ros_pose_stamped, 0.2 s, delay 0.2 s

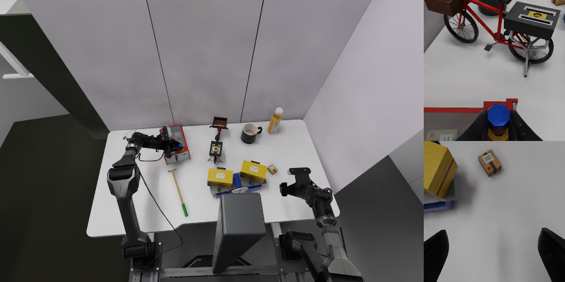R 212 -324 177, 52 2 -86, 3 -100 -1, 82. L 472 173 122, 19 -78 -59, -97 -23 -1, 18. Camera -127 34 1072, 55 -3 -84, -5 -100 0
right_pose: {position: {x: 0.2123, y: -0.3242, z: 0.1775}, orientation: {x: -0.963, y: -0.011, z: -0.268, w: 0.009}}
right_gripper: {position: 0.0818}
left_pose: {position: {x: 0.4723, y: 0.1733, z: 0.1223}, orientation: {x: 0.699, y: -0.555, z: 0.356, w: 0.278}}
left_gripper: {position: 0.0175}

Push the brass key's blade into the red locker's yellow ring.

right_pose: {position: {x: 0.2123, y: -0.3240, z: 0.1775}, orientation: {x: -0.963, y: -0.010, z: -0.268, w: 0.009}}
right_gripper: {position: 0.0820}
left_pose: {position: {x: 0.4721, y: 0.1746, z: 0.1119}, orientation: {x: 0.705, y: -0.552, z: 0.349, w: 0.275}}
left_gripper: {position: 0.0000}
